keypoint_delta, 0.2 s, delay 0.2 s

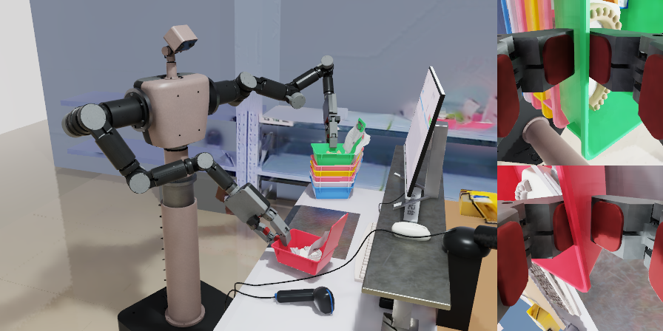R 135 837 1474, 69 71 -13, -52 61 60, 9. L 399 689 2120, 0 77 -64, -1 -64 -77, 10. Base. Head 16 48. Camera 900, 0 34 94, 100 0 0

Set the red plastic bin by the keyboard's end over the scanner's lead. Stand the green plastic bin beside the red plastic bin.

R499492501498501501502496495 L501472502499499501499494493 B500500500
